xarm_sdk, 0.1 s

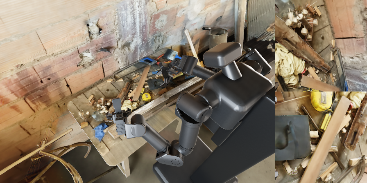R 461 19 43, 29 59 -76, 92 -40 4, 107. L 354 435 155, 74 -31 -60, -39 -92 0, 107. Camera -222 693 1175, 49 -35 -80, -57 -82 0
right.set_servo_cartesian([461.0, 18.6, 43.1, 177.0, -40.6, 68.7])
right.set_gripper_position(850)
left.set_servo_cartesian([353.6, 435.4, 154.9, 179.7, -53.1, -22.5])
left.set_gripper_position(850)

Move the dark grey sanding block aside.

right.set_servo_cartesian([468.4, 35.1, 14.8, 177.2, -40.4, 68.6])
right.set_gripper_position(848)
